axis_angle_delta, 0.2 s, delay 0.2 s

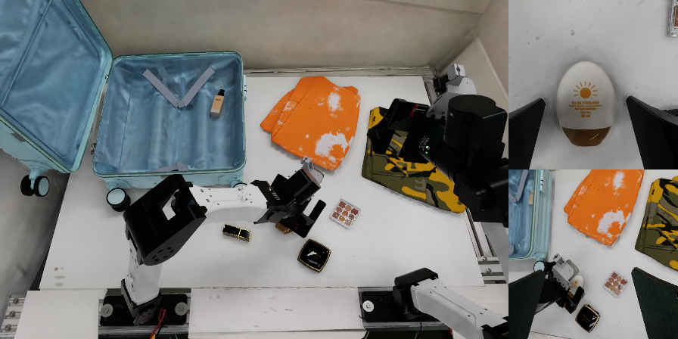R 250 -229 362, 88 19 -44, 6 -95 -30, 95. L 234 -52 22, 42 -35 -84, -63 -78 1, 91. Camera -180 37 955, 51 1 -86, -1 -100 -1

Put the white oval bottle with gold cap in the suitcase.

right position: 0.0 0.0 0.0
left position: -0.2 0.3 -0.3; rotation: 0.91 0.41 -0.05 0.6; gripper: 9.2
